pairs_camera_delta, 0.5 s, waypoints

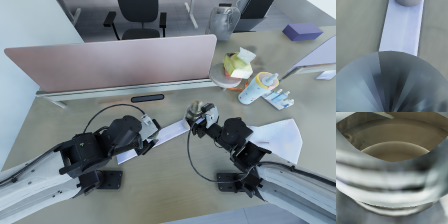R 116 15 489, -56 -53 63, 80 -53 27, 72. L -70 97 464, 50 0 87, 60 73 -34, 65. Camera 578, 1 -44 -90

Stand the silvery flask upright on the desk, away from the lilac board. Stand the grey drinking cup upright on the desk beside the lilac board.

R: position x=-3 y=-14 z=-18 rotation rx=+1.1 ry=-0.6 rz=+0.1 grip=-10 | L: position x=+0 y=-7 z=-11 rotation rx=+0.1 ry=+0.4 rz=+0.3 grip=-8
